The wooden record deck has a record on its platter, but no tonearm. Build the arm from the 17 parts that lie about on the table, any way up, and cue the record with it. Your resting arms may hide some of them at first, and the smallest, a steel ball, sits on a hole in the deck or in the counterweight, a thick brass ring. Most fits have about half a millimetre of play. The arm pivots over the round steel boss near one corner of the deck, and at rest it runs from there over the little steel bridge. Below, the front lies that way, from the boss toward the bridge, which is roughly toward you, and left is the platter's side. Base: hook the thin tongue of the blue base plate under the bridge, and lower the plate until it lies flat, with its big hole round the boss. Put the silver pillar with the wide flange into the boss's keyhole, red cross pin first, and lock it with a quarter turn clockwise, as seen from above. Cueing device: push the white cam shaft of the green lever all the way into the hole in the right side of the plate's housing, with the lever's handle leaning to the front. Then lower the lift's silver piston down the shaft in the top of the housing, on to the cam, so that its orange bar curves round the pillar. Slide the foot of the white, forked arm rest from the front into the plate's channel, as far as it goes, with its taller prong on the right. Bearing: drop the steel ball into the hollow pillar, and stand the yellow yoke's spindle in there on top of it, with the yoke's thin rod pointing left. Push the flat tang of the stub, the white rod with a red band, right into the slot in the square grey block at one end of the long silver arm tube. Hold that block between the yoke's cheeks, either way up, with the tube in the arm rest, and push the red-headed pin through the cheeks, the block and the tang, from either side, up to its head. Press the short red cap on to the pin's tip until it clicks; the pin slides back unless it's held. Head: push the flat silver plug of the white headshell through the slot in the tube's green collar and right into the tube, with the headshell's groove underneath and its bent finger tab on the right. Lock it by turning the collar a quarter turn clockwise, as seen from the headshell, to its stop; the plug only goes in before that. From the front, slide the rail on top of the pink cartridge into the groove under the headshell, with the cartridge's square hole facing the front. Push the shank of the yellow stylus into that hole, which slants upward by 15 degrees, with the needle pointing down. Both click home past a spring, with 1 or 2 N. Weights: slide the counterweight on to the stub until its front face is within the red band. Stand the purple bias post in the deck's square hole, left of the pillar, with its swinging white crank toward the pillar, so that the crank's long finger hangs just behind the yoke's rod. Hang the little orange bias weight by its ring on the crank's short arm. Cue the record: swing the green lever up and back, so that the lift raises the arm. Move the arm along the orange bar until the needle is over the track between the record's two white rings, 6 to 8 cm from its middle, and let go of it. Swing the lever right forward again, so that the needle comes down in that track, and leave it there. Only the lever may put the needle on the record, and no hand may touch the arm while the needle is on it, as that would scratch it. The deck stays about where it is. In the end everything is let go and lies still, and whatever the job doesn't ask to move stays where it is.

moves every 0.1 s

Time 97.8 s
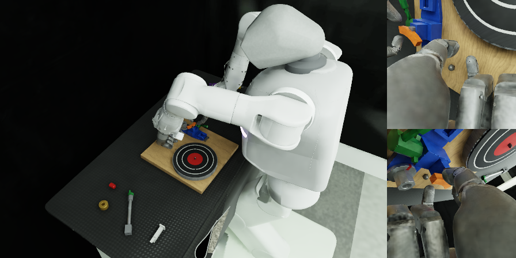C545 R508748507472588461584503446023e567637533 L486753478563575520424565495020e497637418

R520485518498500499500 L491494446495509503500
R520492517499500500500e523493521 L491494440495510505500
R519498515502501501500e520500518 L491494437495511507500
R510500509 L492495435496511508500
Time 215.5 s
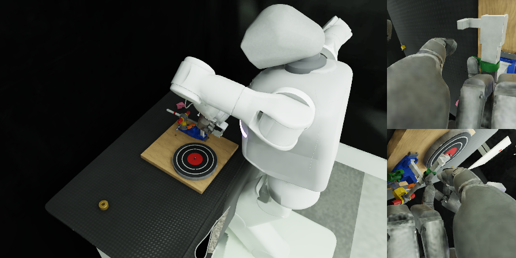C545 R559732507459571443581500441020e656651546 L531741493556580523417554514027e502629427

hold
hold
hold
R490504508499500495515 L495491498
R479508517498501489515 L489483495
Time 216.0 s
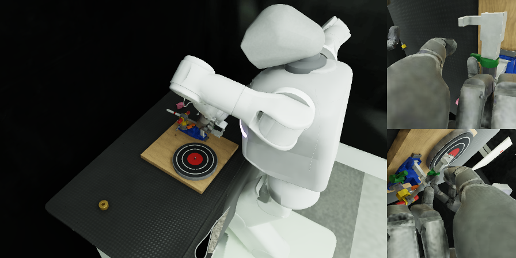C545 R556733510463573442580494441031e653652547 L529738492556580523417554514027e501627425

R466511527499501484507 L490482480
R457515534500501479500 L495483465499500501500
R450516536503501478500 L497484456e499472475
R447516537506501479500 L499484450e499472471
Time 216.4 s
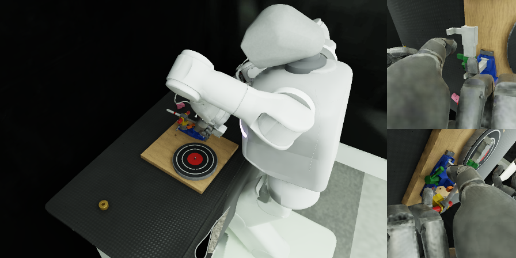C545 R538740526486583445573471438035e635658553 L528731476555581522417554513027e500617415

R447516536509501482500 L499488461
R448517536512501483500 L499491474502499500500
R448517537516501487500 L500496487
R447516536519502491500 L499499498
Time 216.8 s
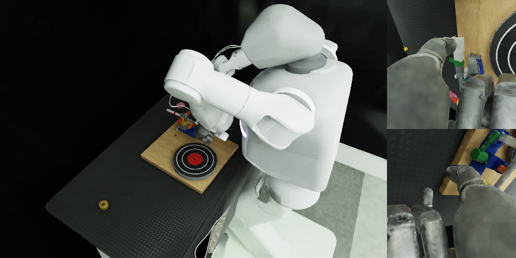C545 R515748544505593465563470429035e607662553 L528728466555580523417553513027e499613408

R447517535520503495500
R447517536521502499500
R452517531519502503500
R457515527517502506500
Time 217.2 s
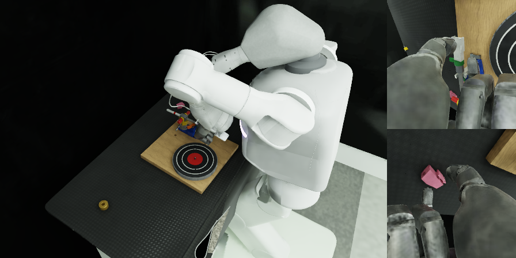C545 R494755561503600494559493420035e585667544 L527728466555580523417553513027e499612408

R475518515510501504500
R490520502503500502500
R497512500
R499503498
